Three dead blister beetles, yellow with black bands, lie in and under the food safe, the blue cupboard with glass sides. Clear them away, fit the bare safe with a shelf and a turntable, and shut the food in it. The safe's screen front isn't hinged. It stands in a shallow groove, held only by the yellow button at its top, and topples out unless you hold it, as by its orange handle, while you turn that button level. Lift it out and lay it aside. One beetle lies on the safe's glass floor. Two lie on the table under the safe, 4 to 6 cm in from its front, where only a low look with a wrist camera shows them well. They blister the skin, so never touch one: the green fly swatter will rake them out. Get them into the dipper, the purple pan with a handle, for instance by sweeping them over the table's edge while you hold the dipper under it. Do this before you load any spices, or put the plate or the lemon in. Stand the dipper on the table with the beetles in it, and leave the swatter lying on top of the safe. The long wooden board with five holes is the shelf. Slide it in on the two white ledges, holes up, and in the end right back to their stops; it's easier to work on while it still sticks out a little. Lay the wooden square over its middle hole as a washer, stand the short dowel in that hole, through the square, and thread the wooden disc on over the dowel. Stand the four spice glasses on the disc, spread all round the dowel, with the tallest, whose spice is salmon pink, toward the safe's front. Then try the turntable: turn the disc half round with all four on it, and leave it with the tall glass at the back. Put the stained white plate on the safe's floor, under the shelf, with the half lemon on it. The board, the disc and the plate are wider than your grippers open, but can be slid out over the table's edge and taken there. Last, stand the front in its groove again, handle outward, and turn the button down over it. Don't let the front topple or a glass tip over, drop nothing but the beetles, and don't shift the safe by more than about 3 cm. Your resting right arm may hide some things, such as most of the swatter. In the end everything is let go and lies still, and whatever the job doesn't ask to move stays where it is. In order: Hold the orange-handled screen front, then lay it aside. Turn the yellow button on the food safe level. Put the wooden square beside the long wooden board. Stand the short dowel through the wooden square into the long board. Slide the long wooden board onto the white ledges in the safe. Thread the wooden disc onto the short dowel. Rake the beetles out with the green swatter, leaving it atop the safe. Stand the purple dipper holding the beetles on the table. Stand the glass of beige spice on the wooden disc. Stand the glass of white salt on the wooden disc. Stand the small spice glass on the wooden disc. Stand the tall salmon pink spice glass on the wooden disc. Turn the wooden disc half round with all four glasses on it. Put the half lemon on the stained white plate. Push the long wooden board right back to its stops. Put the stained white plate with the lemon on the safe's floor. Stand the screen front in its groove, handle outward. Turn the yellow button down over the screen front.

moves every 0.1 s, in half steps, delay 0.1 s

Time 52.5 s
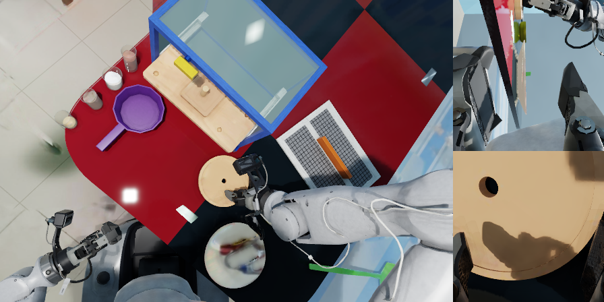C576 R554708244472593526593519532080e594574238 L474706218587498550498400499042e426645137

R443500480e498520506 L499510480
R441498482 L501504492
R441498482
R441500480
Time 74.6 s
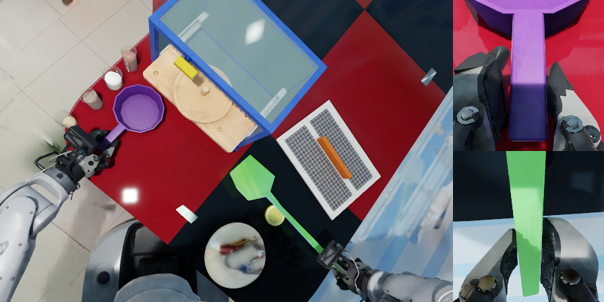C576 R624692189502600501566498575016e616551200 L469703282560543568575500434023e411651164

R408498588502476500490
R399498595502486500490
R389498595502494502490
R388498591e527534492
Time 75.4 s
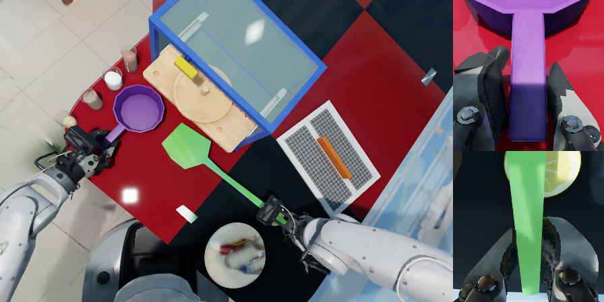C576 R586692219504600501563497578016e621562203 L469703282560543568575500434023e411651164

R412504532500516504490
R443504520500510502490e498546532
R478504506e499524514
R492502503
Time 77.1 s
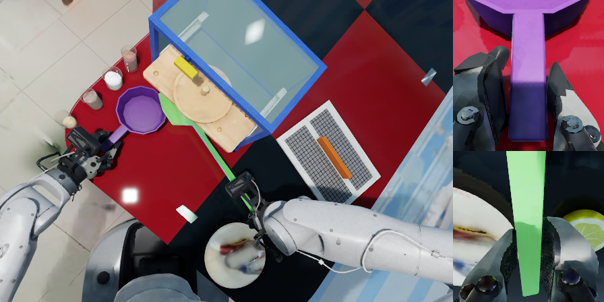C576 R563692228504600500585497553016e620580216 L472702281561543566573500432023e412651163

R405504536500544502490 L554496480502510498490
R413504542498540502490 L552496479502510498490
R419504549500538502490e429506569 L554494480500510498490
R433508548502532502490e425482565 L539498487500508498490
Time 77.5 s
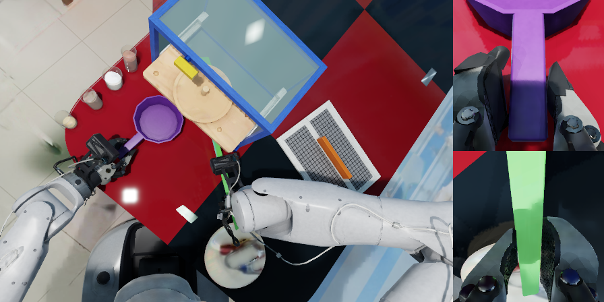C576 R545693236503600498598498521016e612590228 L482703276566543562569499427023e413652163

R450512551502524498490e430482555 L524504494
R474520532502510498490 L510504499
R489524511 L506500500
R496516498e483496511
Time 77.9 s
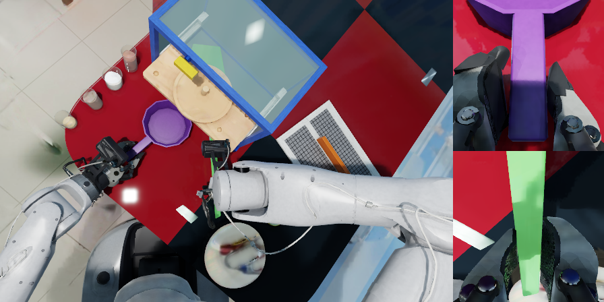C576 R537696243502600498600498507016e601588236 L486703275568543560567499425023e415652163

R498508500e485488509
hold
hold
hold
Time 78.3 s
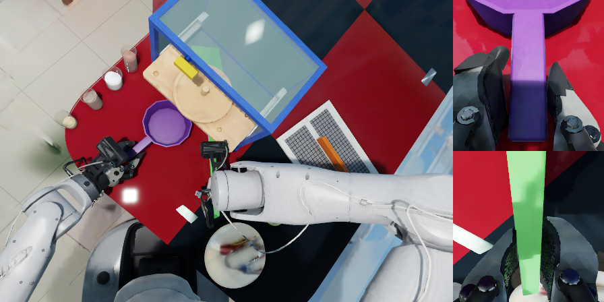C576 R536697243503600498600498507016e599588238 L486703275568543560567499425023e415652163

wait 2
R491500489
R480500477500502500490
R465500460498502500490
R457500451498502500490e464504522
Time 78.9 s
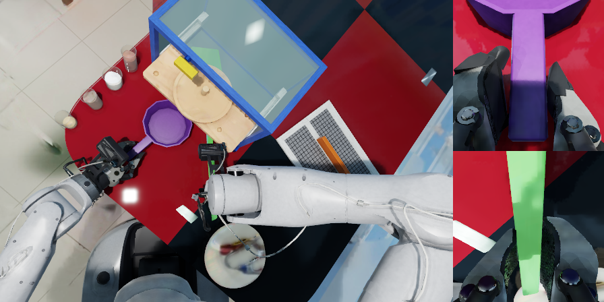C576 R533697239503600498600497505016e597589239 L486703275568543560567499425023e415652163

R454498447500502500490e454500525
R456498447
R456500447498500502490
R454500447
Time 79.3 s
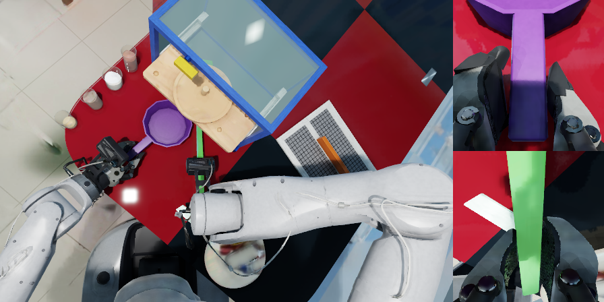C576 R525697231503600499600497502016e591591242 L486703275568543560567499425023e415652163

R461500455498500500490e442490522
R467500462e436474524
R487500481
R496500494
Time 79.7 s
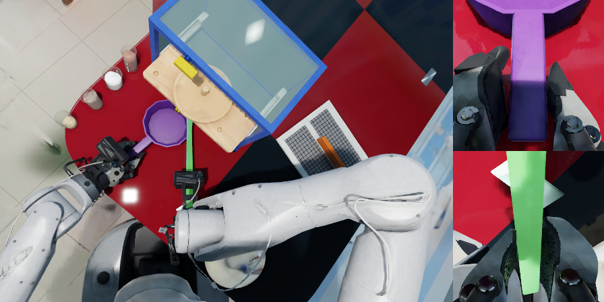C576 R518697223503600497600498501016e582591246 L486703275568543560567499425023e415652163

hold
hold
hold
hold
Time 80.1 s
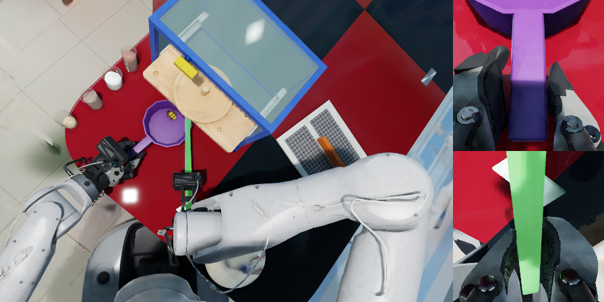C576 R518697223503600497600497502016e581590246 L486703275568543560567499425023e415652163

hold
hold
hold
R508492495500496500490 L489498487
R519484491500490500490 L480498473
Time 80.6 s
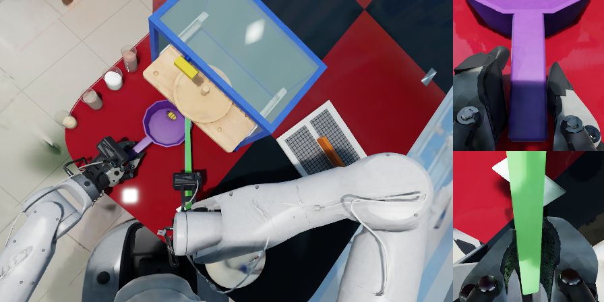C576 R518697223503600497600497503016e581589246 L486703274568542560567499425023e414652162

R527480488502486500490e496446498 L450496440
R527480488502484500490e486434499 L429494417
R514492473502468498490 L411496400
R495504456502456500490 L405496391500498502490
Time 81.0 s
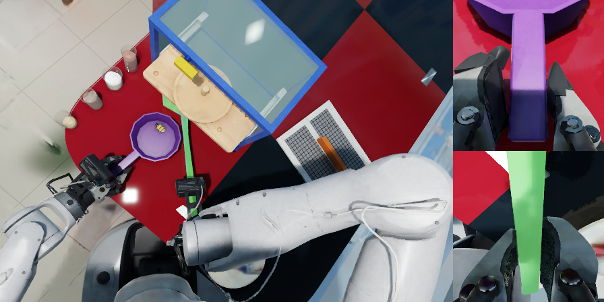C576 R523694219502600499599498517016e578582246 L474701260568541560567499425023e405643150

R489524457500466500490e425488513 L401496389
R492538471498482498490e421492511 L401498389
R500548494500492496490 L399498389498498504490
R498554498 L399498389
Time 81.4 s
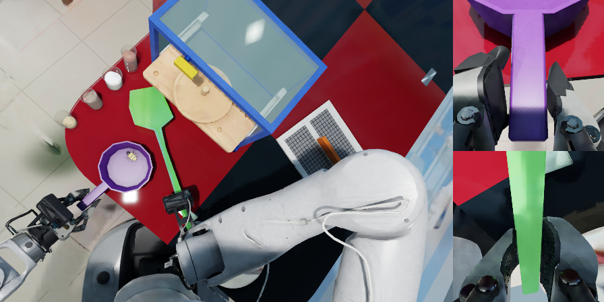C576 R521700214503600499594498533016e567581248 L455699239567541562568500427023e395625137

R498550498e452518505 L403500389
R498544498500502500490e444508502 L403502393496498504490
R504524502 L405518397e494438472
R502508502 L408532402
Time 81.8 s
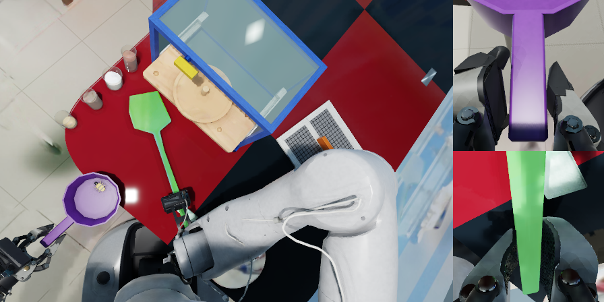C576 R521708213503600499594498533016e559583248 L437699218566541562569500427023e390612130

Re476486496 L442584440
Re470482496 L477626478
R504500504 L519604519
L537568543
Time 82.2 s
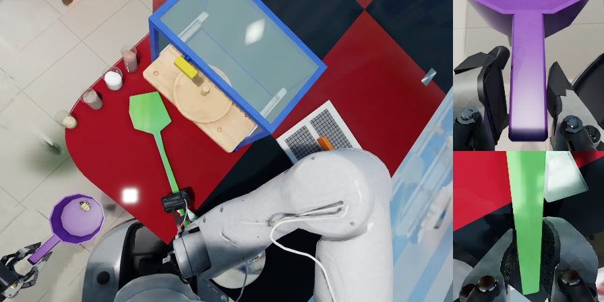C576 R521708213503600499594498533016e556582248 L430716211566543562569499428023e392616131

L539528547
Re476488496 L534508536
Re476488496 L519498519
L508498507
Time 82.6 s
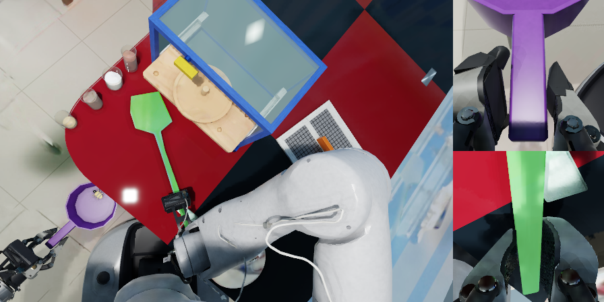C576 R521708213502600499595498532016e554580248 L436722218565543562569500428023e395625135

hold
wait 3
R502500506500508500490
R503500510500518500490
R514496529500530500490
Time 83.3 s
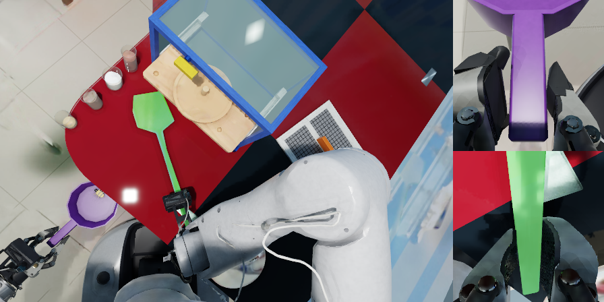C576 R521708214503600499596497529016e554579248 L437722218566543562569499428023e396626135

R523494542500538500490e540484501
R534496558502536500490e544478497
R540498565502528500490
R544500567502526500490
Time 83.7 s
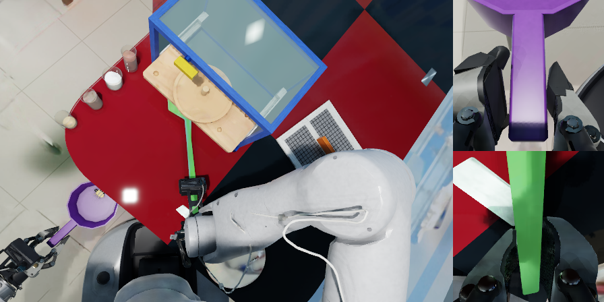C576 R526707221503600497600497507016e561577248 L437722218566543562569499428023e396626135

R543500569502526500490
R533500552502520500490
R523498540502514500490
R511508519498506500490
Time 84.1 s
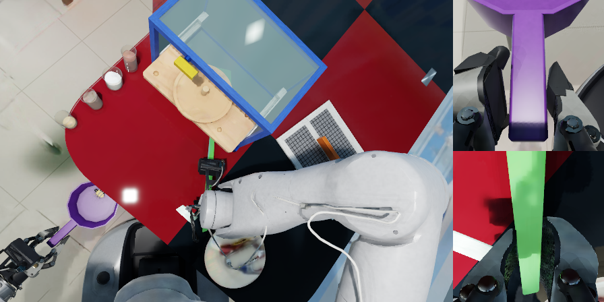C576 R532707232503600498600497491016e568575247 L437722218566543562569499428023e396626135

R505518510
R489514509
R477506512
R462500522
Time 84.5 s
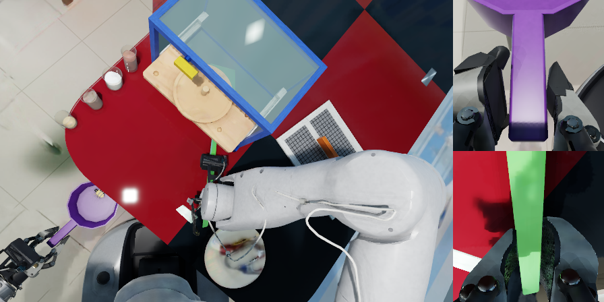C576 R532709236503600497599497489016e568576247 L437722218566543562569499428023e396626135

R456500523
R454500521
R457500517498498502490
R465500484498492502490
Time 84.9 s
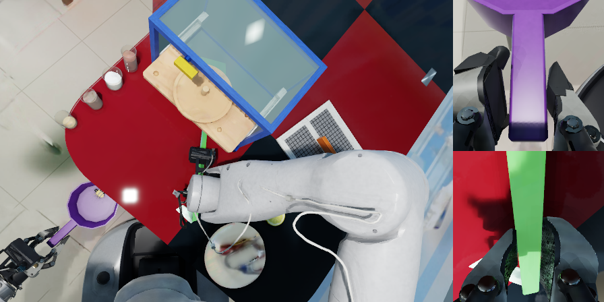C576 R525709239503600496599497489016e564577248 L437722218566543562569499428023e396626135

R475500454500486500490
R481502429498482500490
R485502427498480500490e462502499
R489500421500476500490e458500497
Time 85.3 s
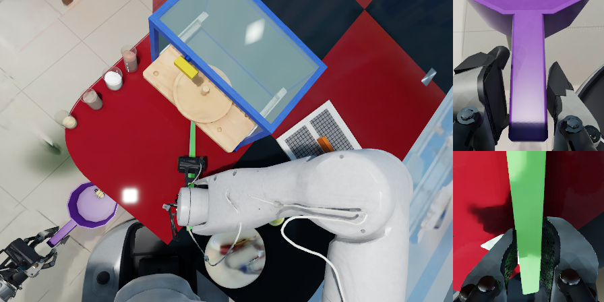C576 R519709230502600496600498500016e558578248 L437722218566543562569499428023e396626135

R498500418500470498490
R503500426498458500490
R502500436498448500490
R509500462500456500490
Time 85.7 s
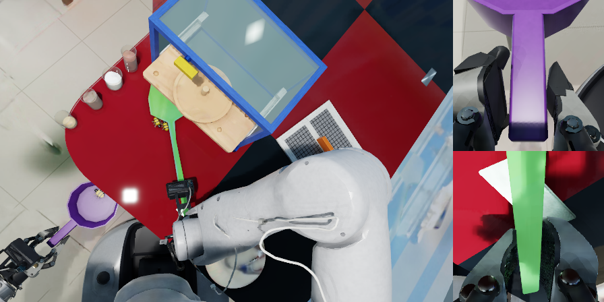C576 R520709217503600497597498522016e551579247 L437722218566543562569499428023e396626135

R509500483500468500490
R506500496500484498490
R502500498500494498490
Re508504503
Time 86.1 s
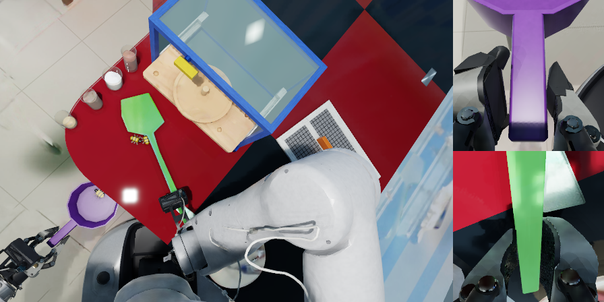C576 R521709214504600498592497540016e547578246 L437722218566543562569499428023e396626135

Re510504503
hold
hold
hold
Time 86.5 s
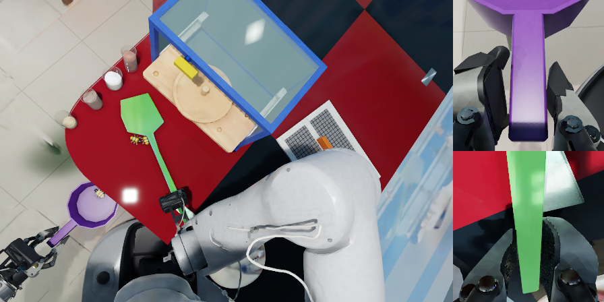C576 R521709214504600498592497540016e547578246 L437722218566543562569499428023e396626135

hold
hold
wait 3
R496498498500496500490 L489500513
R494498494498494500490 L478500525
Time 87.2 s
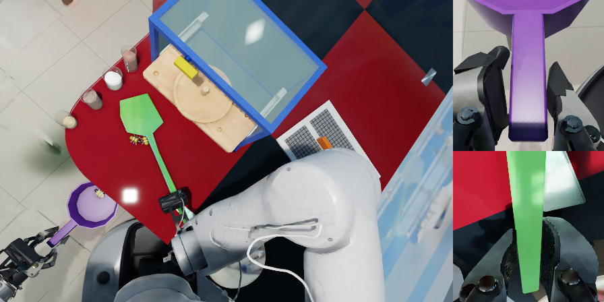C576 R521709214504600498591497541016e547578246 L436722219566543562569499427023e395626136

R491496485498486500490 L472498534
R489496481498480500490 L469498536
R487494479498476500490e490504499 L480498523
R489494481498476498490e494506500 L491496511
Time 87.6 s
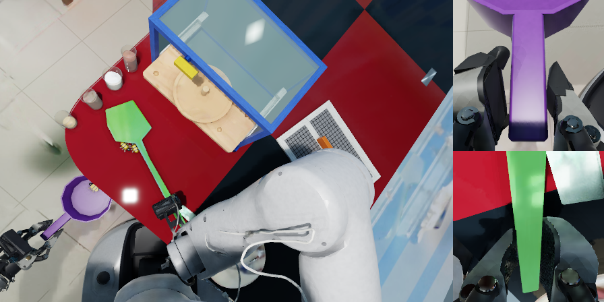C576 R520709211505600497586497550016e545578246 L432722224566543562569499427023e394627138

R491496481498474500490 L498498504
R495498486498470500490 L498498502
R499498492500470500490
R500498498500468500490e496502500
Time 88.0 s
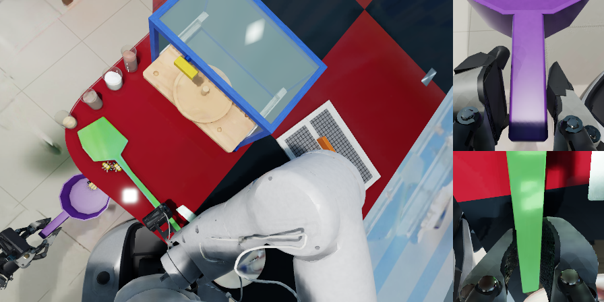C576 R518708208505600497575498566016e542578245 L431722224566543562569499427023e394627139

R498498504500470498490e504504502
R492498503500474500490
R487500511500476502490
R489500511500476500490e496500500
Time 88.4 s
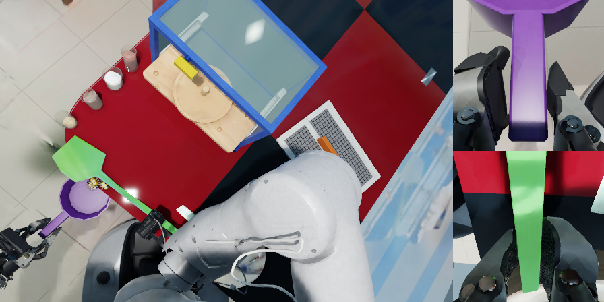C576 R518708209506600497560498580016e541578245 L431722224566543562569499427023e394627139

R495500514502482498490e510508505
R494500506500490500490
R496500502
hold
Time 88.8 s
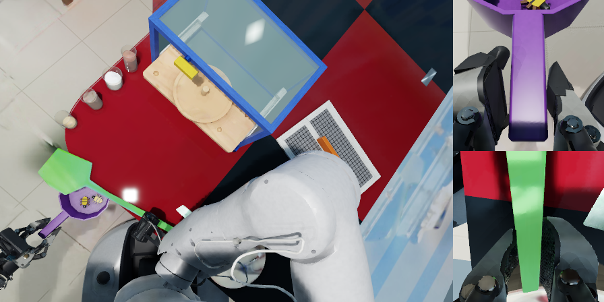C576 R517708211507600499550498586016e541578245 L431722224566543562569499427023e394627139

hold
hold
hold
R504486502502502502490
R510472505
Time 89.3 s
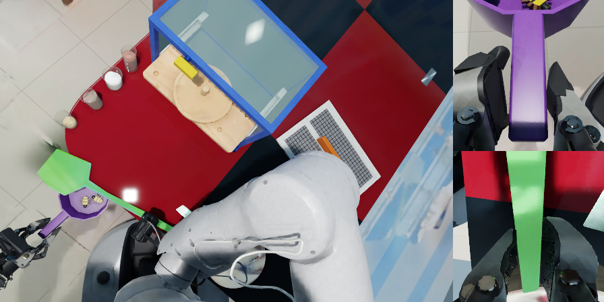C576 R517707211507600499550498587016e541576245 L431722224566543562569499427023e394627139

R527438516500506502490 L491500489
R538414527500506504490e589420494 L481500479
R542404561e604400479 L465490460
R542406587500500504490 L455478449500502502490
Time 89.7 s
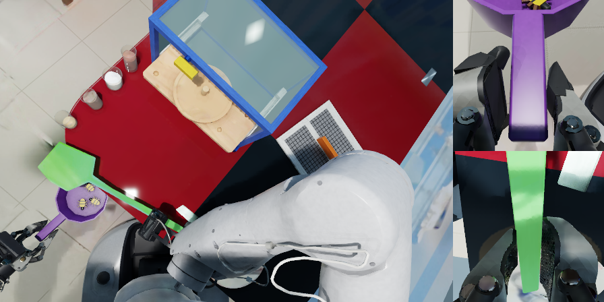C576 R522695214505600498551499586016e551565243 L429721222566542562569500428023e393625138

R541400603502498504490 L470430464500506502490
R547396601 L491388485498508500490
R546392593506500502490 L528388506500510498490
R546390589506500504490e593440426 L553416510500512500490
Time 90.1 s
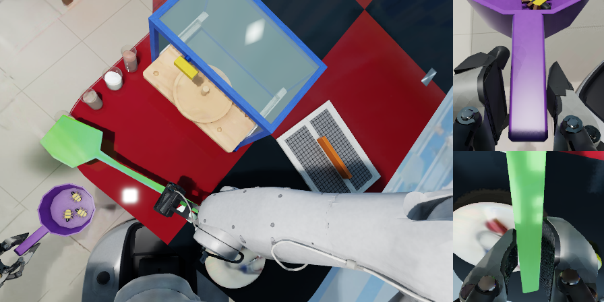C576 R531676231504600496549502587016e568546232 L425705217568542560567500425023e387612134

R548390585e593456426 L595454520500516500490
R546390583504506504490 L618480532500518500490
R553392582504506502490 L634492535500518498490
R559392580506504502490 L636490539502518498490
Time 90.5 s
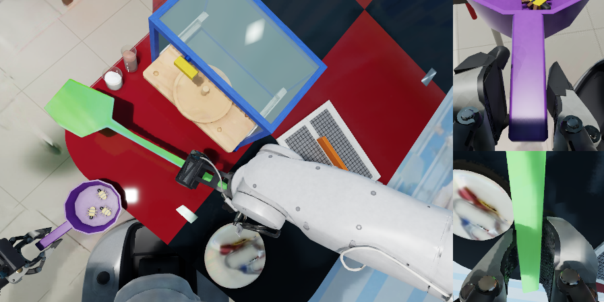C576 R541654246503600496548502588016e583536218 L443698222573544552558500419023e386610134

R567400583506504500490 L638490537502520498490
R571406583504506500490e552508467 L638490537502520498490
R580420588504508500490e549518483 L638492533502518496490
R582430590504508502490 L640492532502518496490
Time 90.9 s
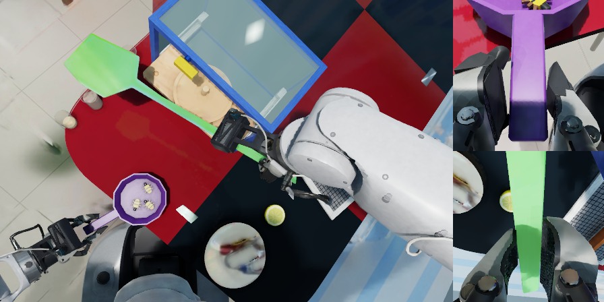C576 R555635261504600498549500587016e592535210 L469697228579544542547500412023e391624140

R592450590504508500490 L641494526502518498490
R598466593502510500490 L643492524502518498490
R604488591500510500490 L643494520500518496490
R606502593500510500490 L641496518502518496490
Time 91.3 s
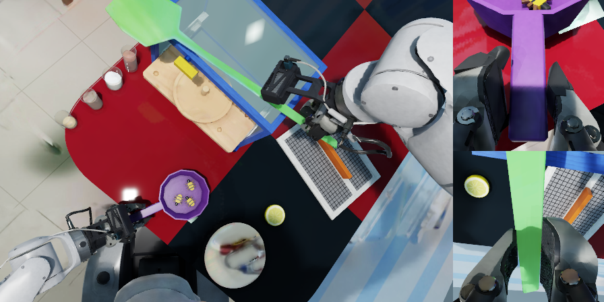C576 R573625279504600500553498585016e597539213 L497697232584544532536499407023e402640148

R598524585500510498490 L639498521502518498490
R591536578500508498490 L639498523500516498490
R555542546 L636500539502512498490
R527540520 L631504547502508498490
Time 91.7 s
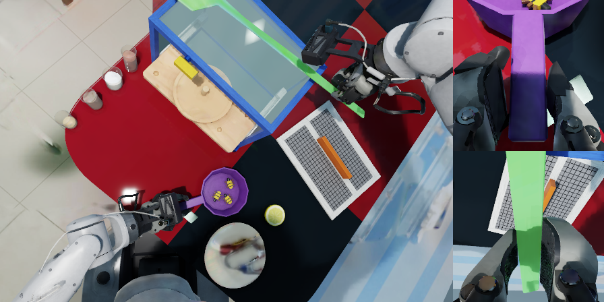C576 R590629295505600500556497582016e597547222 L523698237587543523526499404023e418652159

R504536504 L609512550
R502534500 L591516544
R502522498498502500526 L550522525
R502512496498502500526 L522522507
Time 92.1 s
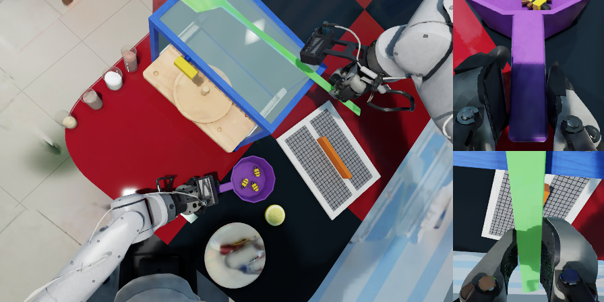C576 R592635297505600500557497582017e597550225 L543701246588542522524500403023e434658171

R502504498500502500521 L502518498500502502528
R500502498500502500505 L502506496500502502528
L504500498500500502523
L504500498500500500506
